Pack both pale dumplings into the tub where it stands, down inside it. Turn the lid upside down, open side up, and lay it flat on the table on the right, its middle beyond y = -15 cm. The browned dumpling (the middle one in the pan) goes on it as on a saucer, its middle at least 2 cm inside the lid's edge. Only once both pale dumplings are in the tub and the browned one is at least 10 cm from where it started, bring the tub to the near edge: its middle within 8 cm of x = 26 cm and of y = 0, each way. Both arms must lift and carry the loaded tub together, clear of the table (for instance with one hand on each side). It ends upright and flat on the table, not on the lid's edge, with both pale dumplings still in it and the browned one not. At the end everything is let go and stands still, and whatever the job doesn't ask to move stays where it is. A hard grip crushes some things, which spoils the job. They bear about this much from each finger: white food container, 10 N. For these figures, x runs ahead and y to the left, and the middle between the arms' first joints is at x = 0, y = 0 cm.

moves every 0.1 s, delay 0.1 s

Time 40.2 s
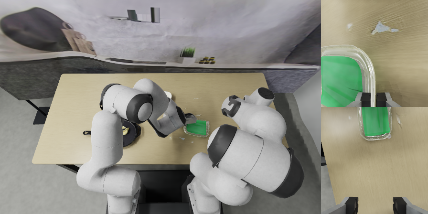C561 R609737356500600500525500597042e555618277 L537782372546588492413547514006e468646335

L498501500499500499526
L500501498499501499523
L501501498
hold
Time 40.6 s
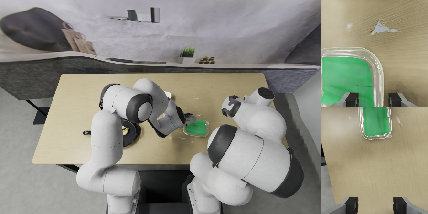C561 R609737356500600500525500597042e555618277 L537782372546588492413547514032e468646335

hold
hold
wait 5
L500486500
L500473500
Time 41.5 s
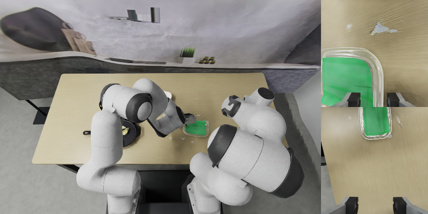C561 R609737356500600500525500597042e555618277 L537781372547588491413548514030e467643332

L496455498501502501500
L491450496501505502500
L478463493504514505516
L468478491506522506516
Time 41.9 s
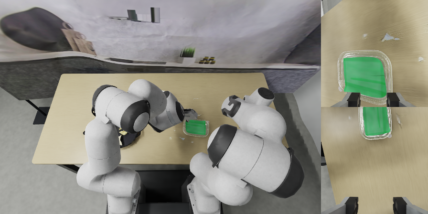C561 R609737356500600500525500597042e555618277 L535764372545589490414546522034e466634322

L457495488508528508508
L455497489509531508500
L453497488509532509500
L453497488509532509500
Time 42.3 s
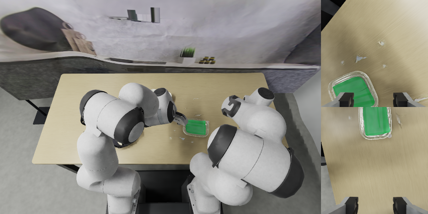C561 R609737356500600500525500597042e555618277 L518761368530594485428532561046e462626311

L454498488510532508500
L453499488510532507500
L453499489509533506500
L453500489508533506500
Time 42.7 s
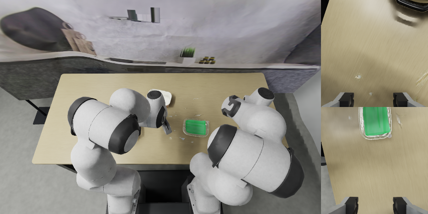C561 R609737356500600500525500597042e555618277 L497761362511599489470513594046e458622301

L453500489507533505500
L453501488507533504500
L453502489506533502500
L453503489505533502500
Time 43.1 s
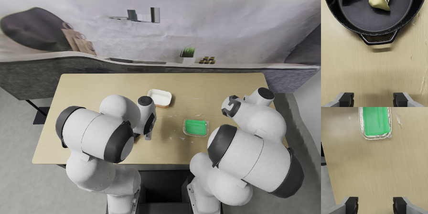C561 R609737356500600500525500597042e555618277 L481761358502600495513505599046e454620294

L453504489504533501500
L453504489503533501500
L453504488502533500500
L454505489501534500500
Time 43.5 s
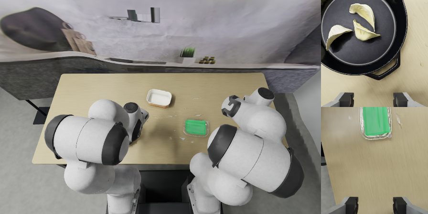C561 R609737356500600500525500597042e555618277 L460763353499600500565501576046e450619290

L454505489500534500500
L453506490499533500500
L472503495499518499500
L491501500500504499500
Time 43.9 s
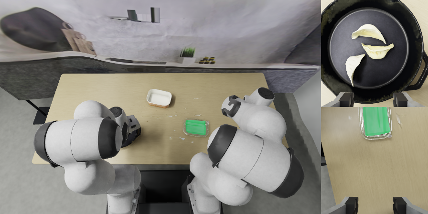C561 R609737356500600500525500597042e555618277 L444765349499600499589502545046e446619290

L506500502
L503500501
hold
hold
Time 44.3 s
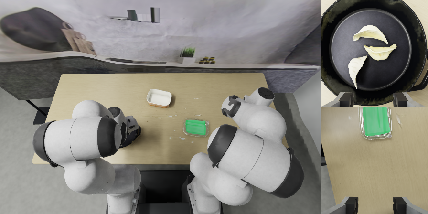C561 R609737356500600500525500597042e555618277 L444766349499600499590501543046e445619290

hold
L484501497499512500500
L484501497499512500500
L488501497500503500500
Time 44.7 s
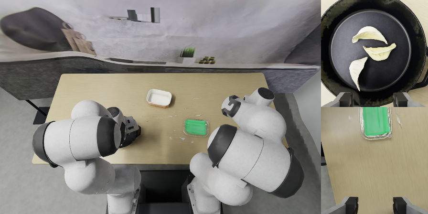C561 R609737356500600500525500597042e555618277 L441766348499600499594501535046e445619290

L502500500
L504500500
hold
hold
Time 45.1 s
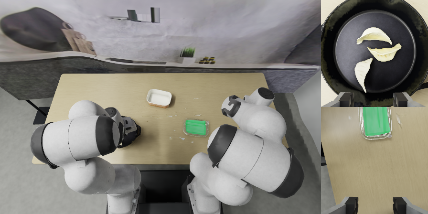C561 R609737356500600500525500597042e555618277 L440766348499600499594501534046e444619290

hold
L486503496500511500500
L486503496499512500500
L489502498500503500500
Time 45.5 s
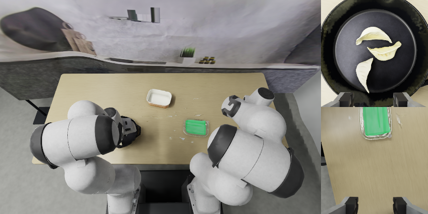C561 R609737356500600500525500597042e555618277 L437766347499600498597501526046e444619291

L502499501
L503499501
hold
hold
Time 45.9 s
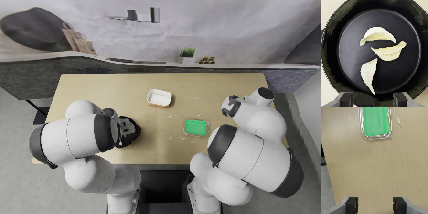C561 R609737356500600500525500597042e555618277 L436767347499600498597501525046e443619291

hold
hold
hold
L494509503501504500500
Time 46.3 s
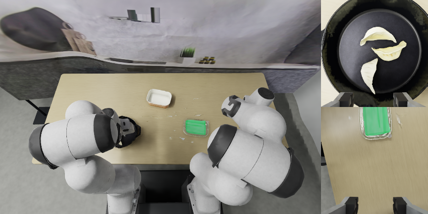C561 R609737356500600500525500597042e555618277 L436766347499600498597501524046e443619293

L489519507502507500500
L488534508502506500500
L493542507501504500500
L499535504
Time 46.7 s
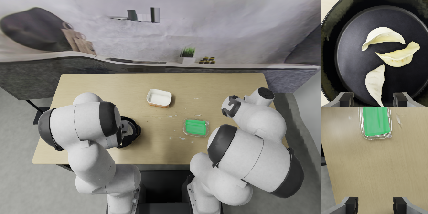C561 R609737356500600500525500597042e555618277 L433775349499600500599501517046e442623306

L498524503
L500508502
L502502501
L500500501500500500495
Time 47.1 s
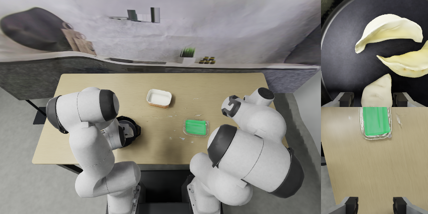C561 R609737356500600500525500597042e555618277 L432784350499600500599501516046e438630320

L500500500500500500495
L500500500500500500494
L500500500500500500494
L500500500500500500494
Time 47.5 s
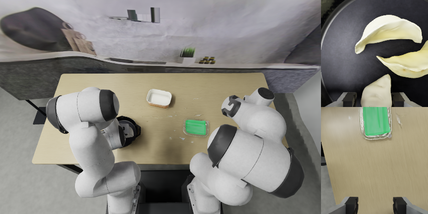C561 R609737356500600500525500597042e555618277 L432784350499600501599501516033e438630320

L500500500500500500494
L500500500500500500494
L500500500500500500494
L500500500500500500494
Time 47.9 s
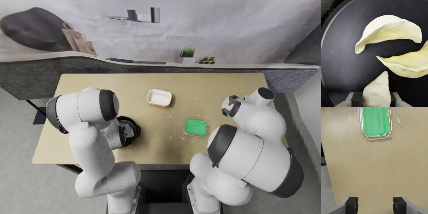C561 R609737356500600500525500597042e555618277 L432784350499600501599501516024e438630320

L500500500500500500495
L500500500500500500495
L500500500500500500507
hold
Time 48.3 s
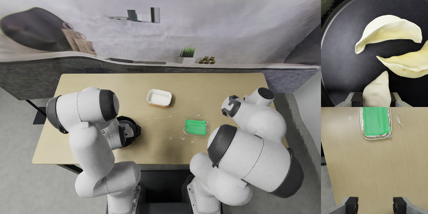C561 R609737356500600500525500597042e555618277 L432784350499600501599501516024e438630320

hold
hold
L500487500
L500473500
L504453503
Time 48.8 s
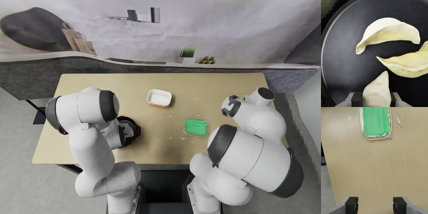C561 R609737356500600500525500597042e555618277 L432781350499600501599501516024e439628316

L508445505500501500500
L522454518499503500500e500482434
L529465528499505500500e502493464
L542485541499507500500
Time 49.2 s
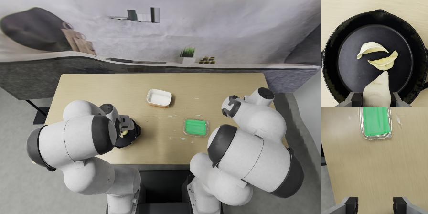C561 R609737356500600500525500597042e555618277 L439760357499600501599500511024e444619292

L548497545499507500500
L547501547499507500500
L544499547499507500500
L545498547500507500500
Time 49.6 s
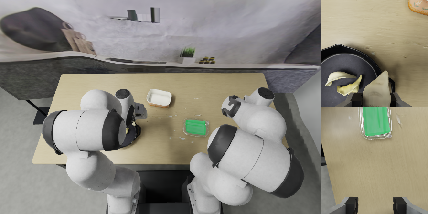C561 R609737356500600500525500597042e555618277 L457759373500600501600500501024e449621299

L546501546500507501500
L546505546499507501500
L545506547499507501500
L544507548500507500500
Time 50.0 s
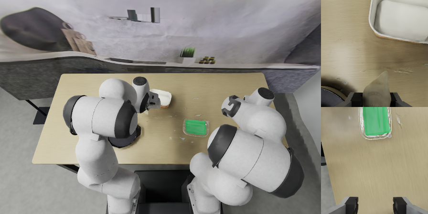C561 R609737356500600500525500597042e555618277 L477759392500600501599500489024e456626312

L544508547500508500500
L541508543499507501500
L538507542499506501500
L526505531500504501500
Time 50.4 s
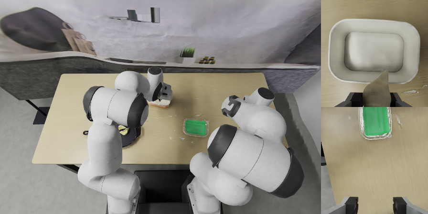C561 R609737356500600500525500597042e555618277 L495762410500600501598500478024e463635325

L517504521500503501500
L505502508
L501500503
L498501500
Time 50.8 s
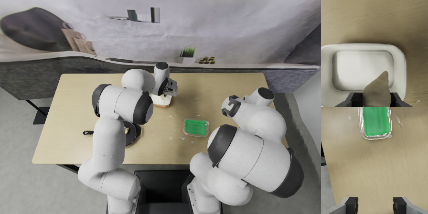C561 R609737356500600500525500597042e555618277 L502763418500600500597500475024e466641330

L497501500
hold
hold
hold
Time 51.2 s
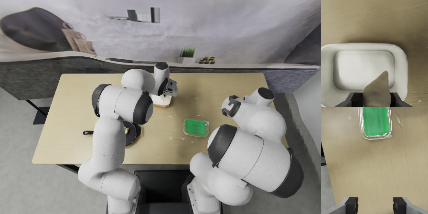C561 R609737356500600500525500597042e555618277 L501763418499600500597501475024e467641331

hold
L503513506500501500500
L506526511
L506542511
L504547506500501500500
L501535502
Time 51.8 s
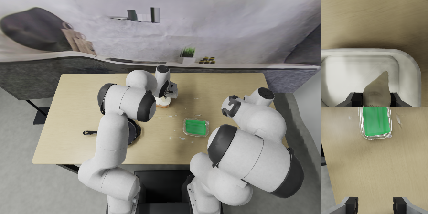C561 R609737356500600500525500597042e555618277 L503775420499600500597501474024e469648336

L501522502
L501507502
hold
L500501501500500500514
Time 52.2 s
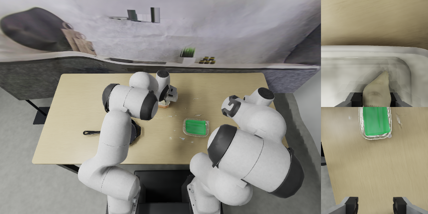C561 R609737356500600500525500597042e555618277 L503783421499600501596501473024e470653340

L500501501500500500512
L500501501500500500508
hold
hold
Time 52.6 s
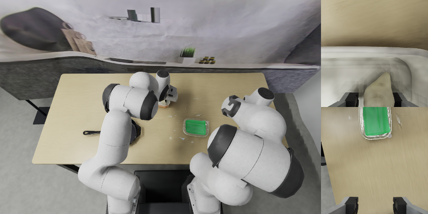C561 R609737356500600500525500597042e555618277 L503783421499600501596501473034e470654341

hold
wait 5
L500486500
L500473500
L496454496500501500500
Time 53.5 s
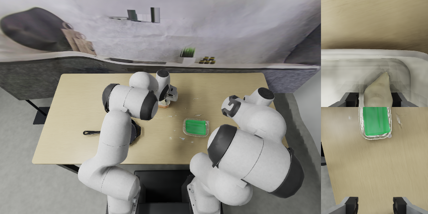C561 R609737356500600500525500597042e555618277 L503781421499600501596501473034e470652339

L493448491500502500500
L479462479499506500507
L469478470499510500507
L457496460500513499505
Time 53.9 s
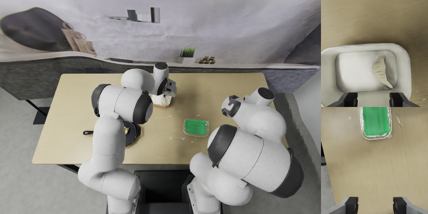C561 R609737356500600500525500597042e555618277 L498763416499600500594501467039e465640330

L454501457501514499500
L453503454501514499500
L454503456501515500500
L454503456500515500500
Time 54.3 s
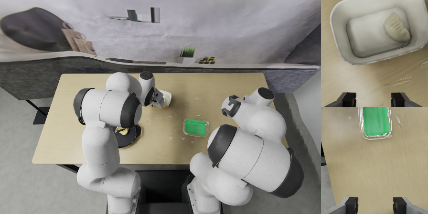C561 R609737356500600500525500597042e555618277 L479763399500600500585500448040e456631320

L454503456500514500500
L454502457501514499500
L454503456501515499500
L454503456500515499500
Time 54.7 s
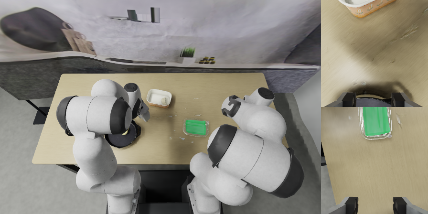C561 R609737356500600500525500597042e555618277 L460765381500600500572500431040e450625311

L454503456500515500500
L458502460501513500500
L461502463501512500500
L472501473501509500500
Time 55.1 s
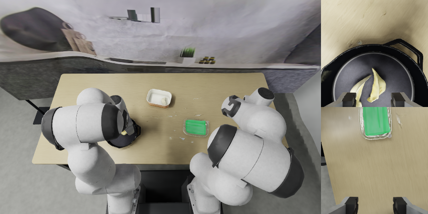C561 R609737356500600500525500597042e555618277 L441766364500600500556500417040e445622302

L480501482500506500500
L493500493500503500500
L498500497
hold
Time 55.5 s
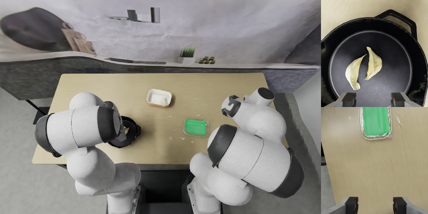C561 R609737356500600500525500597042e555618277 L434767358500600500550500413040e443621300

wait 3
L511509503500503500500
L520519507500505500500
L520533508500505500500
L512538506
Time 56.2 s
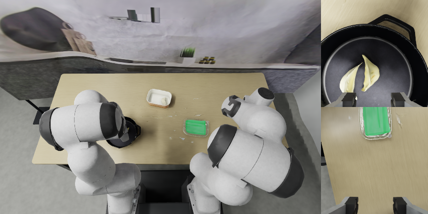C561 R609737356500600500525500597042e555618277 L440772359500600500545500411040e443623306

L502532503
L500525502
L499511502
L499504501
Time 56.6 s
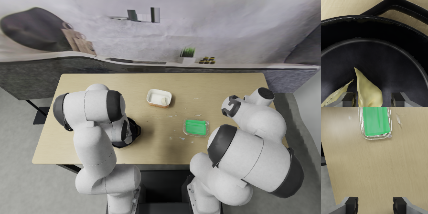C561 R609737356500600500525500597042e555618277 L441783360500600500544500410040e443631321

L500499500500501500495
L500499500500501500495
L500500499500500500494
L500500500500500500494
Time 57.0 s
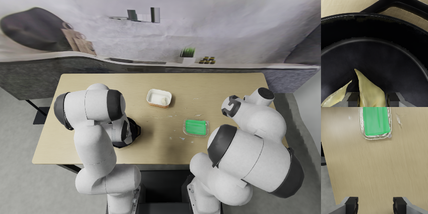C561 R609737356500600500525500597042e555618277 L441784360500600501544500410034e443631322

L500500500500500500494
L500500500500500500494
L499500500500500500495
L500500500500500500495
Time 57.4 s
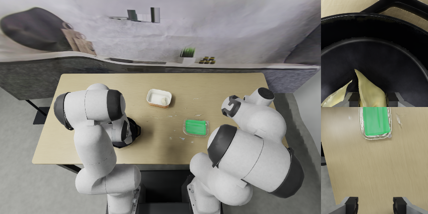C561 R609737356500600500525500597042e555618277 L441784360500600501544500410028e443631322

L500500500500500500507
hold
hold
hold
